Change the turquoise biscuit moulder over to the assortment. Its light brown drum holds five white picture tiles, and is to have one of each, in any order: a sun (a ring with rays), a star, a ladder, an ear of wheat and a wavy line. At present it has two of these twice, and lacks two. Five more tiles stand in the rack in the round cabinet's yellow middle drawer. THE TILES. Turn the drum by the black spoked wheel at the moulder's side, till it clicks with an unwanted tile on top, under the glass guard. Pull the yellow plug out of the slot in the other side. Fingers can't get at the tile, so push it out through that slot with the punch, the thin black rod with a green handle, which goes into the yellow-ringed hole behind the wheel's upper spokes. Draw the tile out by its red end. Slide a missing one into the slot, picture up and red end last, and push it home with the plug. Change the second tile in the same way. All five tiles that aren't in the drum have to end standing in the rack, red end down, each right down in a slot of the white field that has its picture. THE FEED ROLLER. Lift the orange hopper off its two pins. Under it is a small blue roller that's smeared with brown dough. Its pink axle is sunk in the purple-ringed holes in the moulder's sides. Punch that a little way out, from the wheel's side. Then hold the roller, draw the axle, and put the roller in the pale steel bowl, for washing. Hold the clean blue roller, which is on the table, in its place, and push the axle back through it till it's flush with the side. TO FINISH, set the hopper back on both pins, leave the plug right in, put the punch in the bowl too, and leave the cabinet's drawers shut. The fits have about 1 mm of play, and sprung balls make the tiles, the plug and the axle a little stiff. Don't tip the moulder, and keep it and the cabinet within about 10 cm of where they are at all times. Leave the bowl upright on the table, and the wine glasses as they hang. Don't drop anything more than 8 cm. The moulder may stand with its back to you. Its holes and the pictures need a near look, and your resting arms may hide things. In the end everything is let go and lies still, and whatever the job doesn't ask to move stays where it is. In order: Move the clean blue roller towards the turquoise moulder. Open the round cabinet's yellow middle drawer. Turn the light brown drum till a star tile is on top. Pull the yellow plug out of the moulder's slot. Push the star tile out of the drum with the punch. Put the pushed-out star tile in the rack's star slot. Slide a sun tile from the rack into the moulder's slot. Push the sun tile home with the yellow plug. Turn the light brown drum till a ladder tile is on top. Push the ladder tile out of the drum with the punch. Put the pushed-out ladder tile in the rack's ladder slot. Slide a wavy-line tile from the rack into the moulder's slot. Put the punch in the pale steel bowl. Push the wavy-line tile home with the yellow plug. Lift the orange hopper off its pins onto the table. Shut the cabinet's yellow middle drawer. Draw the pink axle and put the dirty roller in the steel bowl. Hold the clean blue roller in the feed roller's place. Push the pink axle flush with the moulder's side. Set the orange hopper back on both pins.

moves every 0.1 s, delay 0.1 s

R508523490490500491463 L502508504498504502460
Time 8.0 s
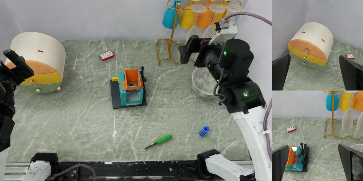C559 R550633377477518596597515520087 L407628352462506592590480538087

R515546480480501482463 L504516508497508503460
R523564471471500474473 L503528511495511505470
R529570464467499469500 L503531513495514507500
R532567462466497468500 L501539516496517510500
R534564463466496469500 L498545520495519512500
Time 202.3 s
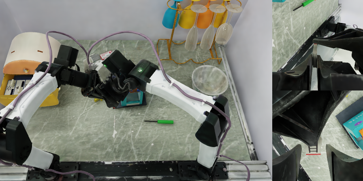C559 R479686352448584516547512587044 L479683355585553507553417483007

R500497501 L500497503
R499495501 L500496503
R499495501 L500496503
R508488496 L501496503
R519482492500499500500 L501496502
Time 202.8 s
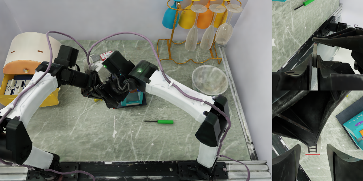C559 R478686352448584516547512587045 L478683355584553507554418483007

R529481492 L492493502500500500494
R536483493 L483489503499501501494
R540491496500500499500 L469485509502499504494
R539499497 L459487512503497507494
R527503496498498498500 L444492511508491515494
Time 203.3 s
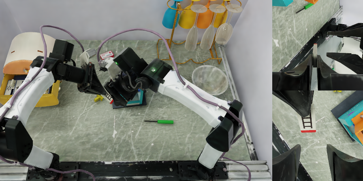C559 R488680351447582520549511587045 L474678359583554512555419479007

R514503495497497498500 L433496510512486522494
R506502495497497499500 L422498507515482530494
R503503494497497499500 L414494503517480536494
R503503494497497499500 L410491500516480540494
R504503495497497498500 L407492499512480542494
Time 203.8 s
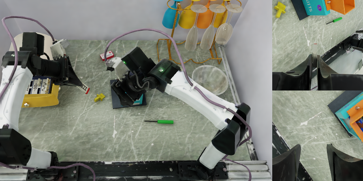C559 R492680352447582520549511587045 L449674365561569539579442481007

R504503495498498498500 L406495499506481543494
R503502497 L405497500501481544494
R501501499 L411499504497484539494
L415501508495487534494
L425507512494492522494
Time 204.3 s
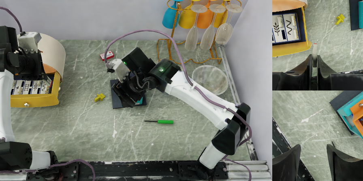C559 R493681350448583517547512587045 L417668368513581557599486497007

L435510513495496512494
L447510512496499506494
L458508512498500503494
L473514512500502502494
L482520511502502501494
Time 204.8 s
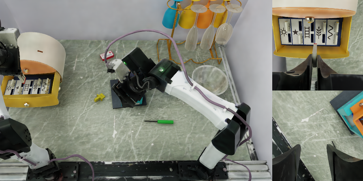C559 R493681350448584517547512587045 L394671373496584554600500506007

L490529509502502501494
L495539506
L498539500500501499494
L500534497501501499494
L500519498
